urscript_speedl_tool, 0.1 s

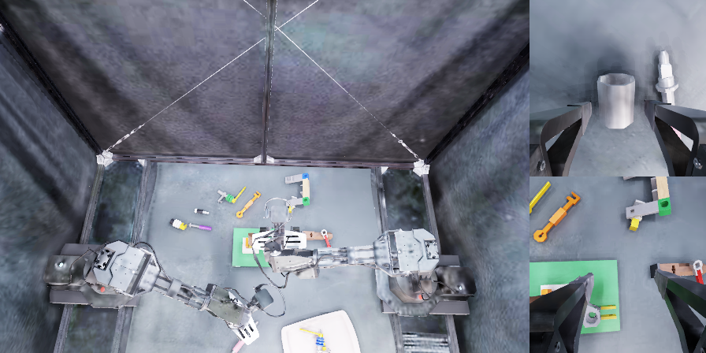R 78 1107 344, 9 77 64, 99 -10 -2, 59. L -52 1239 85, 0 100 0, 60 0 -80, 51. Camera 1256, 2 90 42, 100 -3 0

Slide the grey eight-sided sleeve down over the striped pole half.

speedl(in_tool([0.000, 0.000, 0.000, 0.00, 0.00, 0.00]), a=5) # right
rq_move(0) # right
speedl(in_tool([-0.001, 0.004, -0.004, -0.02, 0.02, 0.00]), a=5) # left
rq_move(55) # left
